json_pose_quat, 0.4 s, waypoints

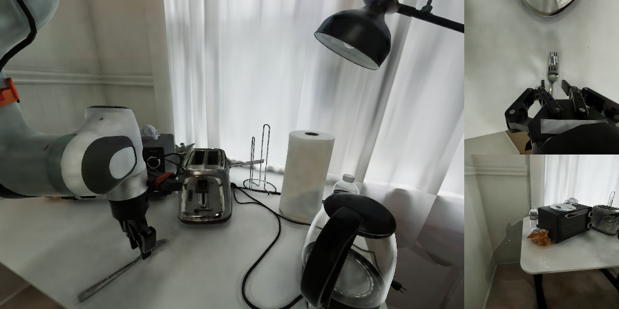R 421 53 29, 3 -1 -100, -31 -95 0, 43. Camera 152 -275 416, 89 31 -34, 34 -94 2
{"arm": {"position": [0.421, 0.053, 0.029], "rotation": [0.003, 0.987, -0.157, 0.014], "gripper": 0.043}}

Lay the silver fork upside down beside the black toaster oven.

{"arm": {"position": [0.435, 0.050, 0.022], "rotation": [0.001, 0.988, -0.156, 0.001]}}
